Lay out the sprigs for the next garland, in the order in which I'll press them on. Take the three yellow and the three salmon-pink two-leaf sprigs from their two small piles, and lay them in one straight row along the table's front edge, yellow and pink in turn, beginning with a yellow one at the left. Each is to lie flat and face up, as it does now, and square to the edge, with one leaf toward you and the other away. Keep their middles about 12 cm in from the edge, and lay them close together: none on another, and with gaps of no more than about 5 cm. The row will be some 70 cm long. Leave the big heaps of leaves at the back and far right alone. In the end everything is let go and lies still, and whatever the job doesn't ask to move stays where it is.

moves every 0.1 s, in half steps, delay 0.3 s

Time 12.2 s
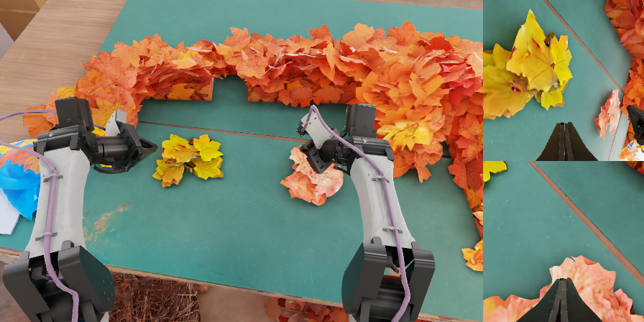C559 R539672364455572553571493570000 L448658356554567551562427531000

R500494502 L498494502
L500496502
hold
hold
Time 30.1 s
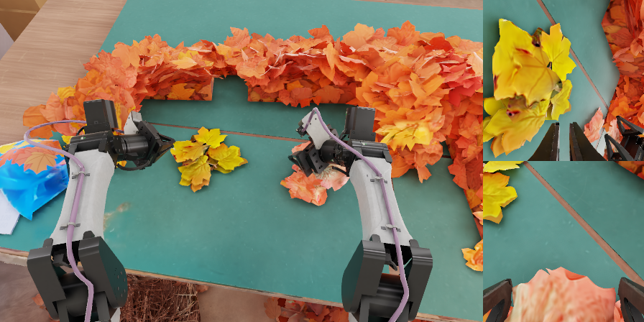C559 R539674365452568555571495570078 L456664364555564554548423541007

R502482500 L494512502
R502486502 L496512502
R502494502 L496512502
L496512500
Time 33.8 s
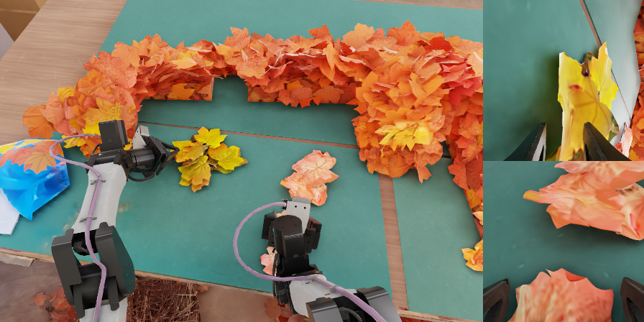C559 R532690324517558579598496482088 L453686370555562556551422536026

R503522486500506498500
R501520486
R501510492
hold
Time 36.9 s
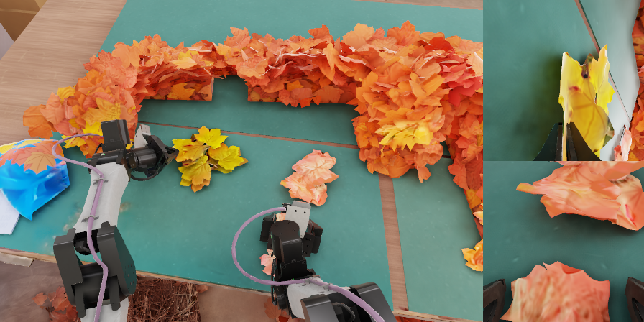C559 R532692322520557580598496479088 L454686371555562557551422536003

L498504498
L500504500
L498506500
L500504500
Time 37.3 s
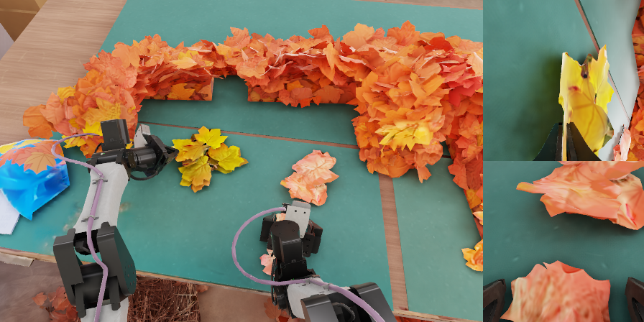C559 R532692322520557579598496479088 L454686371555562557551422536003

L498506500
L500508500
L500508500
L500508500
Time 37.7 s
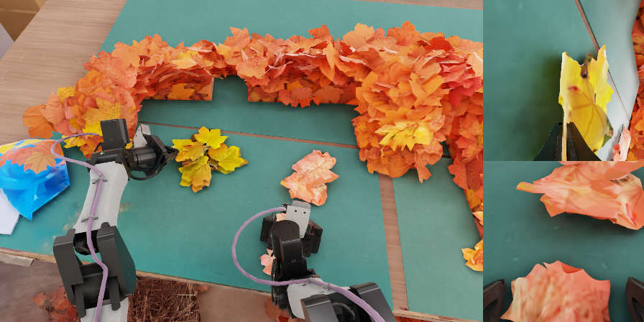C559 R532692322520557579598496479088 L454685371555562556551422537003

L500508498
L500490498
L500472496
L500452496
L500434498
L500418496
L500406496
L503404488508500499500
L505396480510500499500
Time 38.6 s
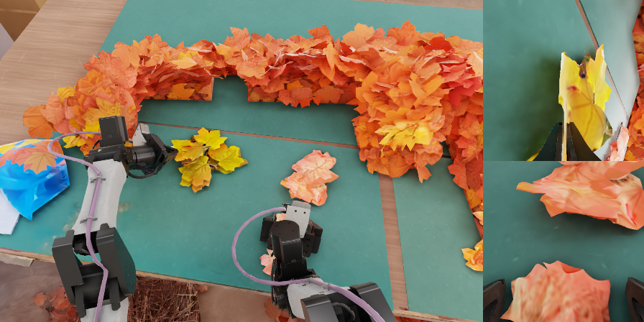C559 R532692322520557579598496479088 L454682369554564554551424540003

L503402480512500499500
L501412490516502501500
L502434502516502499500
L500454506514502499500
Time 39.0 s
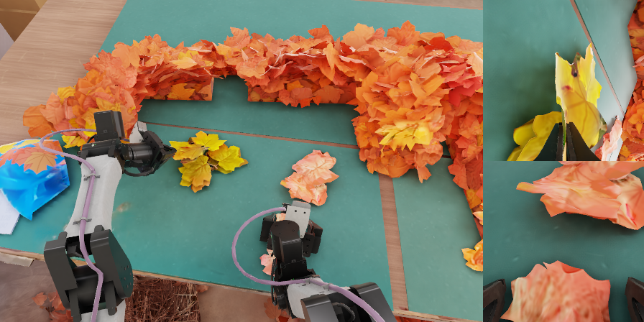C559 R532692322520557579598496479088 L455675365554566552551425543002

L501462510514502499500
L499460510514502499500
L499458510514502499500
L499458510514502499500
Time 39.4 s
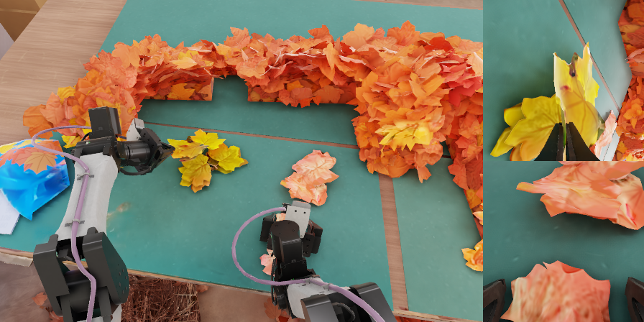C559 R532692322520557579598496479088 L455672364554566552551425542002

L501460510512500499500
L501462508512500499500
L500472506508502498500
L500488504
hold
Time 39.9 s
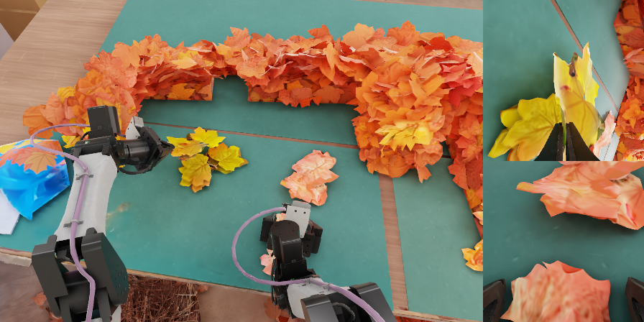C559 R532692322520557579598496479088 L455668365553564555552424539002

L502508500
L502514498
L502516498
L502516498
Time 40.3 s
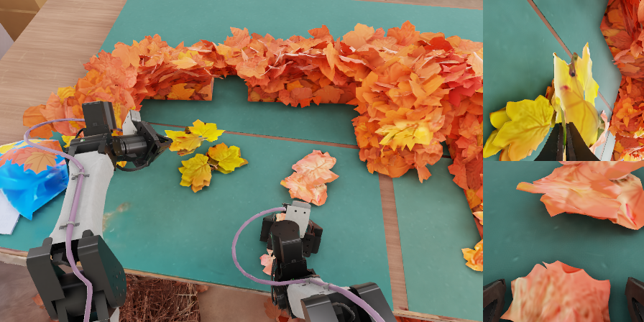C559 R532692322520557579598496479088 L455665365554562557552422535002

L502518498
L502520498
L502522498
L502520498
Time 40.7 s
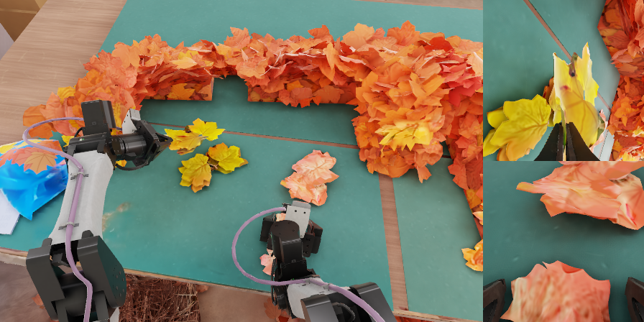C559 R532692322520557579598496479088 L455664365555561557551422535002

L502514498
L502506500
hold
hold
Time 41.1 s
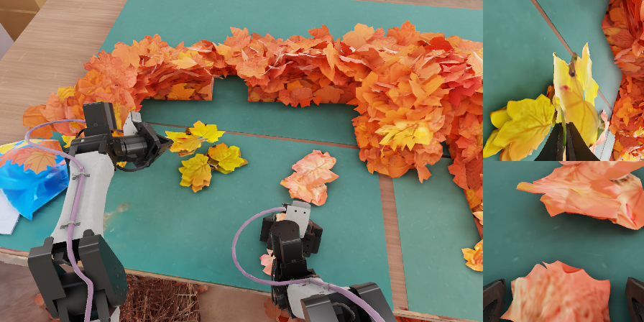C559 R532692322520557579598496479088 L455666365555562556551422537002

L493502482502494502500
L484502467504488502500
L468494436506476506500
L446448435523466511500
L425420425533456518500
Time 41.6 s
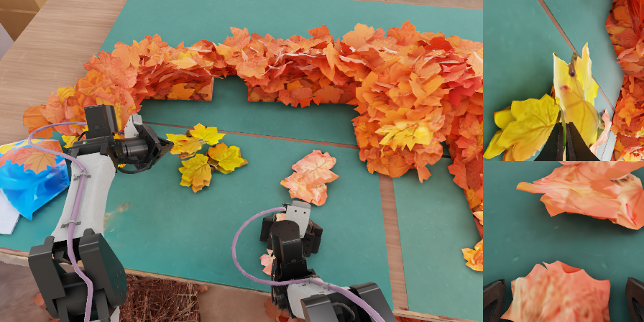C559 R532692322520557579598496479088 L456674361556565552550424541002

L415426419537450520500
L411438415537446520500
L408444414537444520500
L408446414537442522500
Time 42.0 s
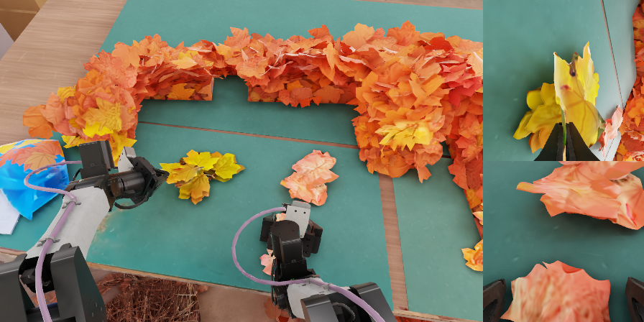C559 R532692322520557579598496479088 L450675342545566561544425549002

L406446410535442522500
L411446415535446522500
L413450419533448520500
L426468437531456518500
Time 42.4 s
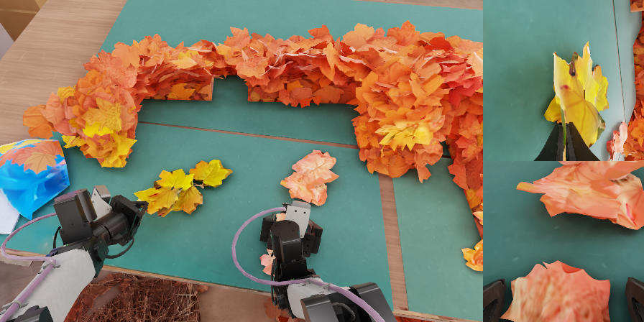C559 R532692322520557579598496479088 L439675321523563574537424553002

L437486448527462516500
L452508475523474515500
L464520494519482513500
L471520510517488511500
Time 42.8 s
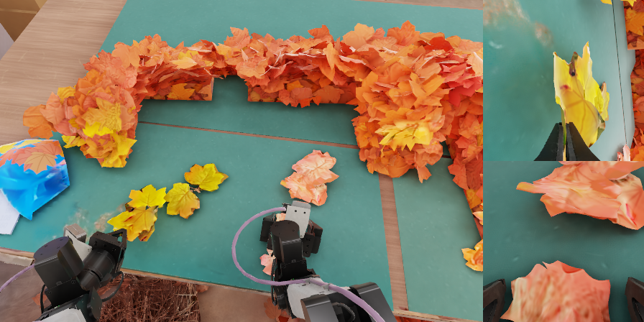C559 R532692322520557579598496479088 L430676306504558582530421554002

L477518511515490509500
L480510507512490507500
L484512503510492505500
L486506499506492504516
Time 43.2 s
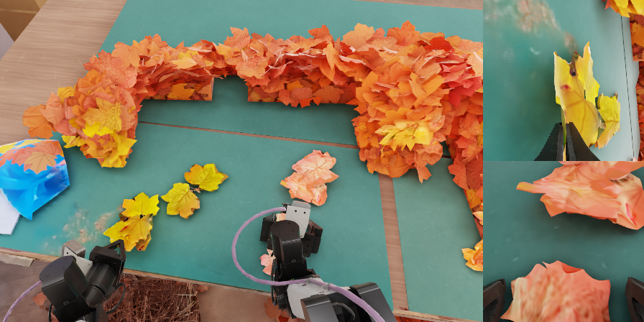C559 R532692322520557579598496479088 L428683305499554584530420552002

L488502495504492504516
L488496495502492504511
L486488499504492504500
L486488499504492504500
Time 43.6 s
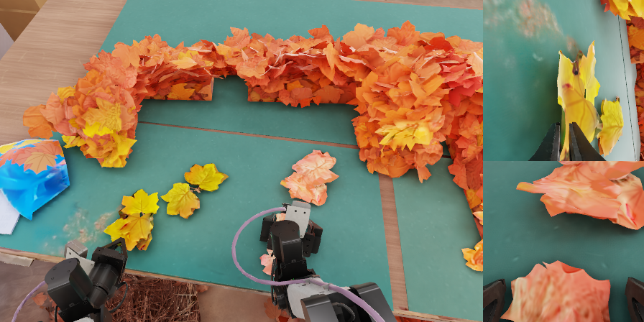C559 R532692322520557579598496479088 L428685306498552585530419550016

L486488499504492504500
L488488499504494504500
L490490501504496504500
L494490502
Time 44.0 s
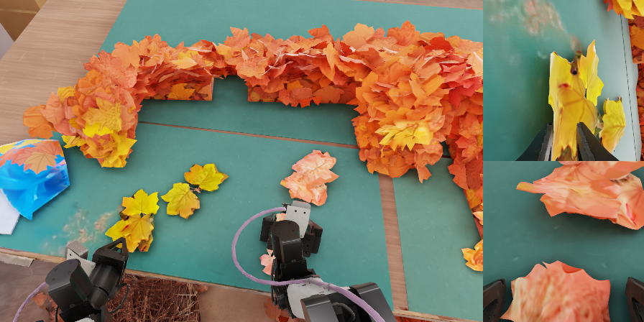C559 R532692322520557579598496479088 L427685306497552585529419551017

L498490502
L500492502
L500494500
L500494502
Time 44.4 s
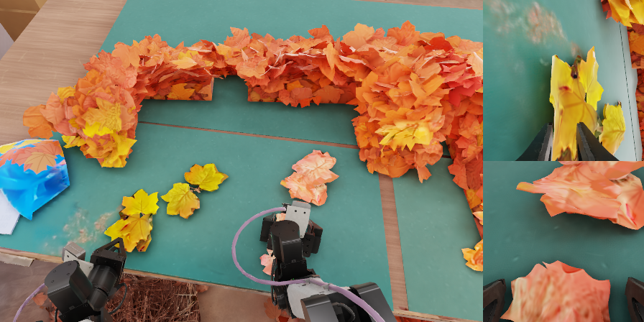C559 R532692322520557579598496479088 L426685305495551586530419550017

L502498500
L502500500
hold
hold
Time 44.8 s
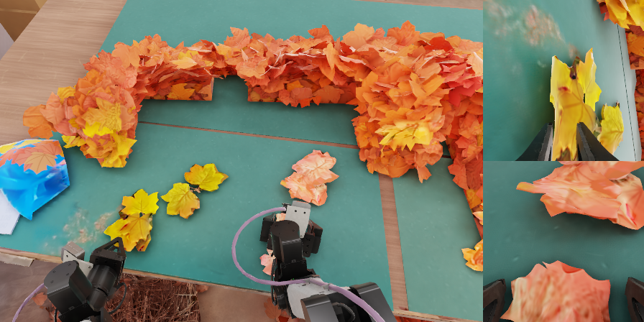C559 R532692322520557579598496479088 L426684306494550586530419550017

R498480492 L501488480
R497460482 L501478460
R497424478 L503448454486500501500
R497392484 L508428461470504500500
R511392513476492504500 L530440494465530512509
R524412535450484503500 L547470519461550524509
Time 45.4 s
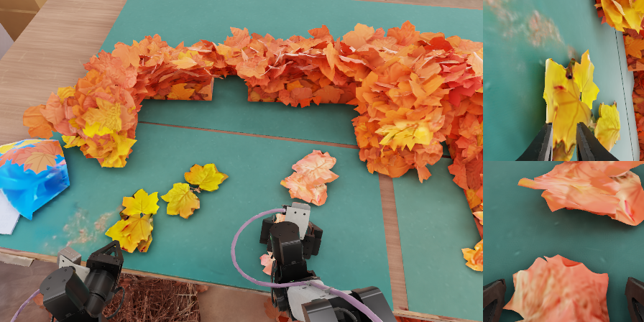C559 R532689320519558579598495480088 L424680301492550586529418550017

R533446554424474505500 L568532532462566530513
R545482543408466504500 L584562535466578534509
R535532516398462504500 L581560543476582540514
R525568490390458505500 L575542553489586543510
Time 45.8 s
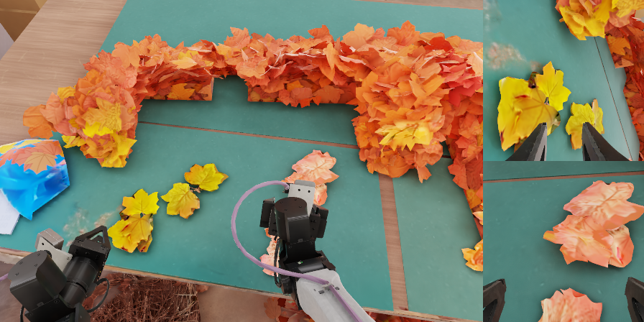C559 R533666331513563576599497485088 L427664306497554584547427549028

R514572465404464506500 L574524563497588544513
R509550455422470507500 L574520565501590544509
R504534442444480506500 L574524561501590544513
R501522446462488504500 L576530557499590544509
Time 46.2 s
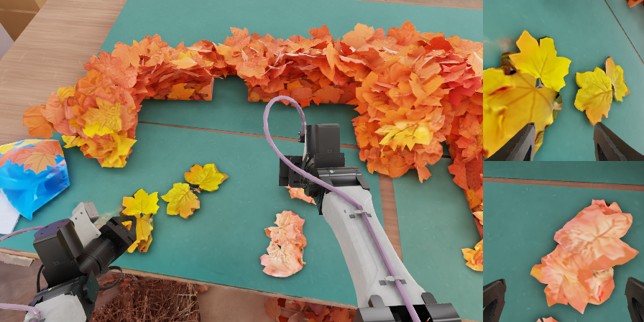C559 R540664345504587549600496501088 L438670315516563576576443531045

R503520454474494504500 L575534553497590542514
R504516470482496503500 L577534551495592542510
R505510484488498503500 L575536547493590543514
R507508490492498502500 L575540541491590543509
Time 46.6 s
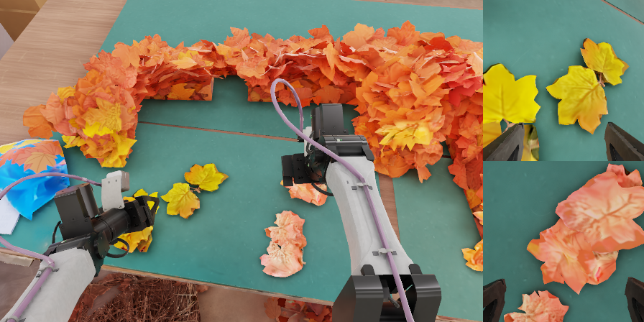C559 R540667339499595531600498508088 L447671328531567568593463494062

R506506494 L574544535489588543513
R506506496 L570548530487586543509
R504504498 L557550514484574539509
L546550501482562533505
